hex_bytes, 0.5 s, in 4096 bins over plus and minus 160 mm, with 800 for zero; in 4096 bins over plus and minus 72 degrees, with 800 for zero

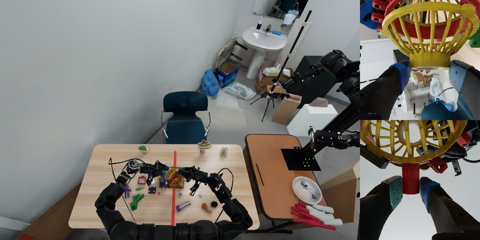R -5 959 400, -89 22 39, -44 -59 -68, 16. L -84 996 413, 92 38 6, -37 92 -9, 41. Camera 1273, -1 78 62, 100 1 0

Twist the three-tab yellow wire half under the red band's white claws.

800800800800800800FFF8018327E78058097E9FFF
